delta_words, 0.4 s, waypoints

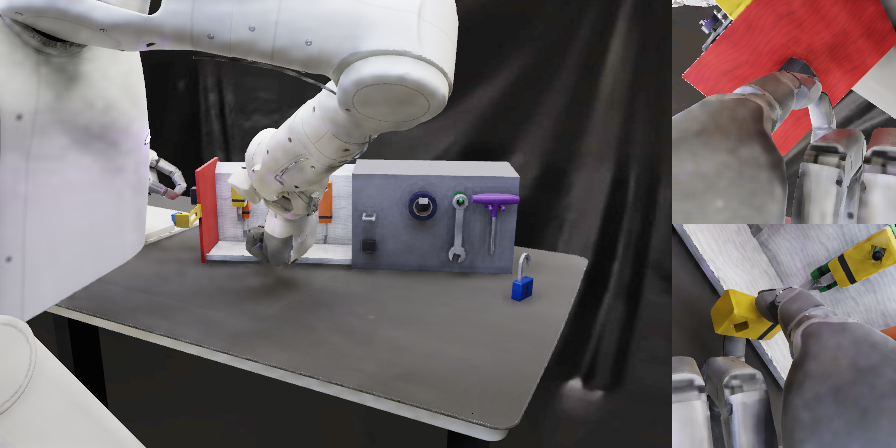R -111 331 1013, -51 30 81, -15 -95 27, 20, tips -41 -86 194, -40 -114 195, -23 -77 97, -3 -80 91, 15 -86 82. L -288 284 1121, 77 61 -17, 17 7 98, 0, tips -35 95 189, -36 99 189, -20 77 100, 0 78 93, 19 82 85. Camera 397, 0 29 96, 100 0 0

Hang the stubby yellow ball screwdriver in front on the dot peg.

R right 1 up 8 away 14 tipnear 5 cw 18 tipleft 22 close 20t500500500i500500500m500500500l500500500 L right 0i500500500
